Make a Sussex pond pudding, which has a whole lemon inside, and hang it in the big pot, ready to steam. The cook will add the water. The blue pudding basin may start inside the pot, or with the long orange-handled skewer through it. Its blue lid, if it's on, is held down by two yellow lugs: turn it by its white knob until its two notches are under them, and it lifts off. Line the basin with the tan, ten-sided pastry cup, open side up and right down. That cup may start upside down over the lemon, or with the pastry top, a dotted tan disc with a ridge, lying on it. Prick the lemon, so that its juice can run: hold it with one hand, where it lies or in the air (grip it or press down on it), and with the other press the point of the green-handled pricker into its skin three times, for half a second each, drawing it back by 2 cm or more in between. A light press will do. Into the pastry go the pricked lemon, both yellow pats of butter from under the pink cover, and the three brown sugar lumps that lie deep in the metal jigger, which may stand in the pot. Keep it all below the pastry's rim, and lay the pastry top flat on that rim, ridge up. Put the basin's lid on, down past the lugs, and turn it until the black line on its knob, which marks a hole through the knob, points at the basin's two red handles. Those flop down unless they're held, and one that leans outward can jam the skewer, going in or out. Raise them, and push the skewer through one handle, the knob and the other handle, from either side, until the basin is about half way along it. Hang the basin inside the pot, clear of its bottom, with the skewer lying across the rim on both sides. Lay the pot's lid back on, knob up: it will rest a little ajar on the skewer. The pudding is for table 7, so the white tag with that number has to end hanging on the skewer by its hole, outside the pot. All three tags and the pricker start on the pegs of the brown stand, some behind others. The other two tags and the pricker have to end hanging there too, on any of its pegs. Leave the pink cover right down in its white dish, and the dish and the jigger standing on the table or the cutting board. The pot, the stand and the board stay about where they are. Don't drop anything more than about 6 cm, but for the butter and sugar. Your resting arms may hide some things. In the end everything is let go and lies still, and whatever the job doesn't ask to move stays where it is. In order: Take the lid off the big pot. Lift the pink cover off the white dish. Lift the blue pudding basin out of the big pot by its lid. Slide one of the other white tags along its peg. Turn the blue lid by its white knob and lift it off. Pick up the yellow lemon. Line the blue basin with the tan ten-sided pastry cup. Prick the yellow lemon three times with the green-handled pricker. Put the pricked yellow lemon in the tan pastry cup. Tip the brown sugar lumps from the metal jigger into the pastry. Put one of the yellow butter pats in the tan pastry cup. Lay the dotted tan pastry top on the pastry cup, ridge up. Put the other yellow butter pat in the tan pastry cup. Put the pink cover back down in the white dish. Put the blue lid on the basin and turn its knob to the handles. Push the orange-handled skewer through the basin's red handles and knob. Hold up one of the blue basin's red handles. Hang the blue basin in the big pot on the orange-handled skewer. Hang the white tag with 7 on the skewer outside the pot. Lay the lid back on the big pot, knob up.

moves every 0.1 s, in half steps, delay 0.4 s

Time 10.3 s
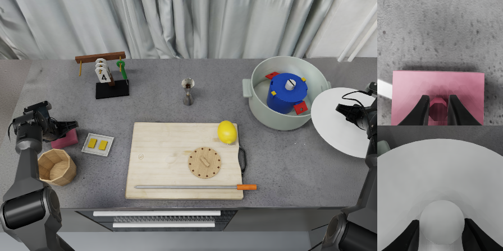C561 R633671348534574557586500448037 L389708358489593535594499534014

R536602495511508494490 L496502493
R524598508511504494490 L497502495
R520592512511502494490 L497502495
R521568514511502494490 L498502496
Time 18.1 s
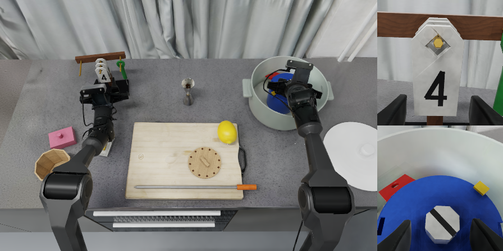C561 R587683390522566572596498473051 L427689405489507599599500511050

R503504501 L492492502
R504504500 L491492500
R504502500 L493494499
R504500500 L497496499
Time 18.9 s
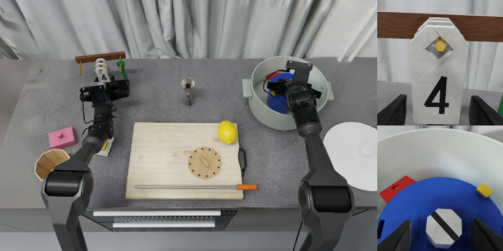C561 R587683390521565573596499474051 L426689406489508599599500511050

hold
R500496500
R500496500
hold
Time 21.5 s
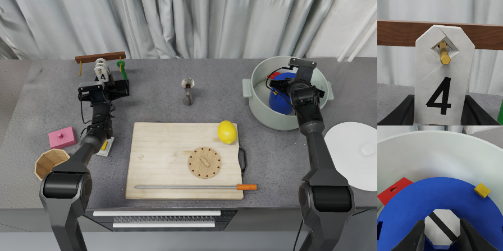C561 R589679390522566572596499471028 L426687404489507599599499511036

R484418479504496500490 L477508460
R484418470504496500490 L451512462
R485412463507496501490 L429512467
R478412457509494500490 L422512484
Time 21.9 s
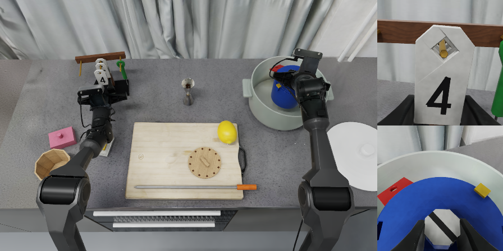C561 R588670389522566572596500471028 L426686400489507599599500511036

R470416455510492502490 L428514499
R446432456509488500490 L445514511
R428448461507484501490 L462514518
R404468467505480502490 L479520516
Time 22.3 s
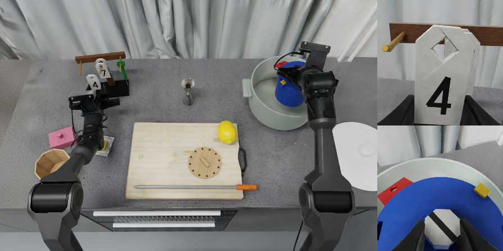C561 R588660384522567571596499470028 L419685395489506599599500511036

R394484470504478500490 L486528512
R386494472503476501490 L490530507
R384494473504476500490 L491528505
R383492475504476500490 L490526503
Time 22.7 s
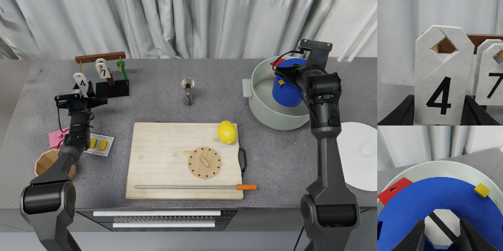C561 R580650377518565574597500476028 L411683396489504599599501511036

R384490477506476499490 L490526503
R384492477506476499490 L493522504
R386496476504478500490 L495514503
R388504475504478500490 L496506500
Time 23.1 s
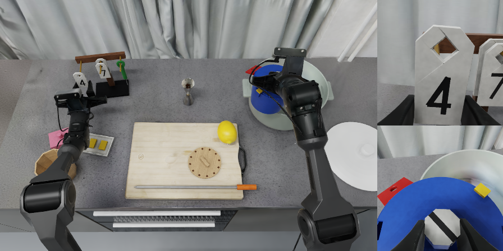C561 R559650370507566575600500491028 L410684396490505599599501510036

R390512476504478500490
R393526477504478500490
R392532480504480500490
R392538480505480502490
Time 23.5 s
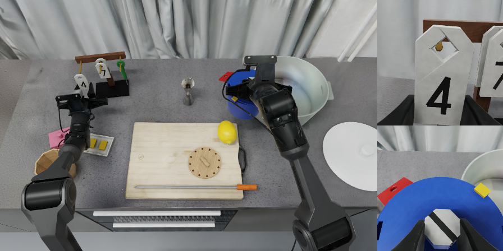C561 R542649365498565576600500502028 L410687397490507599599500510036

R393542481505480502490
R393548481504478500490
R391550482504478500490
R391554482504478500490
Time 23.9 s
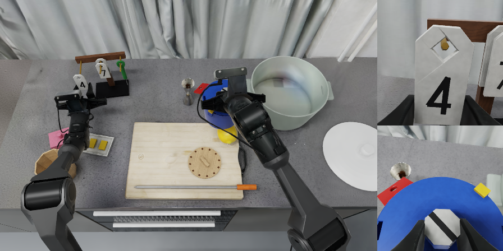C561 R522655359488566574599501515028 L409687396489507599599500511036

R391556480504478500490
R391554480504478500490
R392552480504478500490
R404546480504480500490
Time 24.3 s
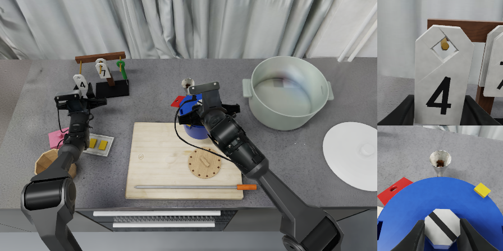C561 R508662355481566573597501525028 L409687396489507599599500511036

R415540484504482500490
R437526488504488500490
R453514493506490499490
R472500499507494501490
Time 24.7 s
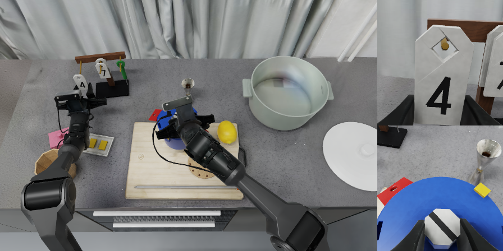C561 R489673350472566570593502537028 L409687396489507599599500511036

R486488503508496503490
R491484505506498503490
R493486504505498502490
R493486504505498502490
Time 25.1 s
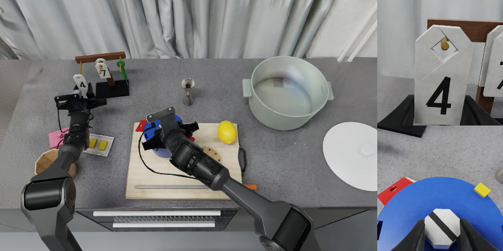C561 R481679347469567567591501541028 L409687396489507599599500511036

R495486503505498502490
R495488503
R496492502
R498494501
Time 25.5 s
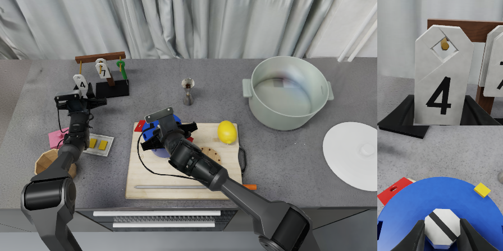C561 R481678348468566568591501542028 L409687396489507599599500511036

hold
hold
hold
hold
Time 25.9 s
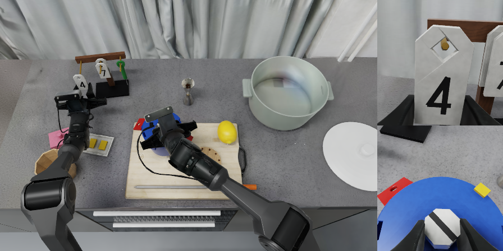C561 R480677348468565569591500542028 L409687396489507599599500511036

R500514500 L504500500
R498528501 L509500500
R500540500 L508502507
R502544499 L508502511
R502540499 L506500515
R502536499 L503502519
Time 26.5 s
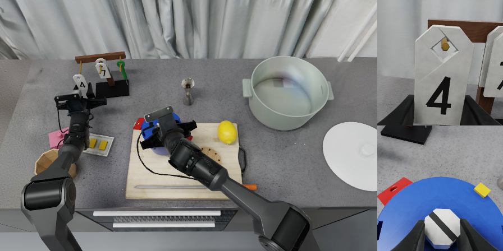C561 R480678349467564570591501542028 L409687396489507599599500512036

R502526499 L504506521
R504518498 L502510521
R504514498 L503512523
R505514497 L502512526497502504500
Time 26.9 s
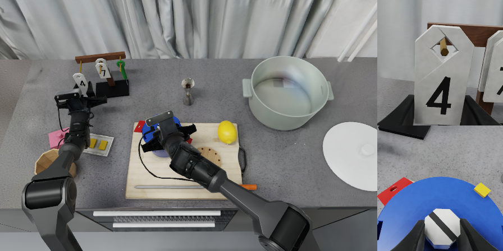C561 R480683349467564570591501542028 L409686398488506599599499512036

R505514497 L502510521
R505512497 L501510520
R504510498 L503512514
R504506498 L504514512
